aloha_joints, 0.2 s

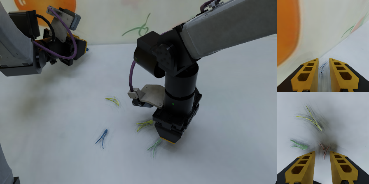R joints 37 99 54 -47 0 -18, 211 -71 18, -5 -3 -100, 82 -58 -2, 31. L joints 3 126 58 40 38 21, 508 156 46, 73 -58 -37, -63 -77 -4, 20. Camera -113 36 530, 65 -5 -76, -7 -100 0
[0.054, 2.191, 1.015, 0.691, 0.665, 0.360, 0.22, 0.644, 1.735, 0.935, -0.821, -0.005, -0.312, 0.33]

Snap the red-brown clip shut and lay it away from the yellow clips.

[0.060, 2.194, 0.973, 0.678, 0.613, 0.322, 0.22, 0.639, 1.736, 0.932, -0.776, 0.002, -0.299, 0.33]
